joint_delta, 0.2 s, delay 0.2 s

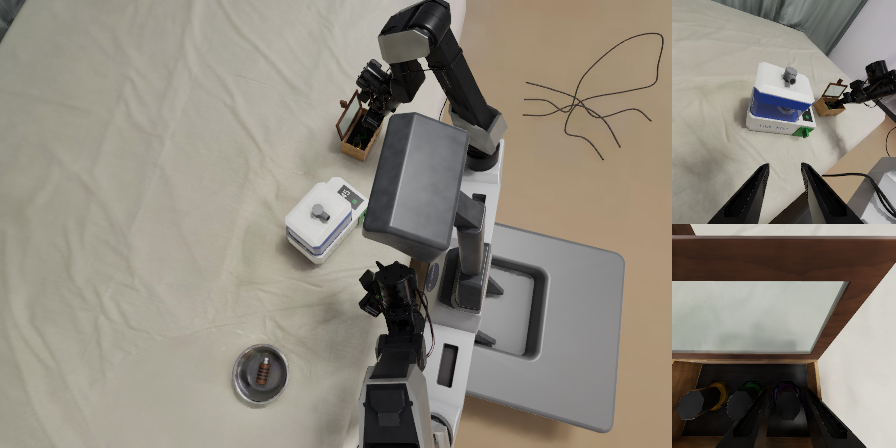R joints -19 111 -19 -41 7 -3, 277 -415 60, 35 -7 -94, -20 -98 0, 25. L joints -71 91 -27 -25 24 -34, 165 42 214, 38 -54 -75, -43 -82 37, 30. Camera 207 206 1051, 7 -28 -96, -97 -26 0

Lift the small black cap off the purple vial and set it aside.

R500500500500500500483 L500500500500500500499
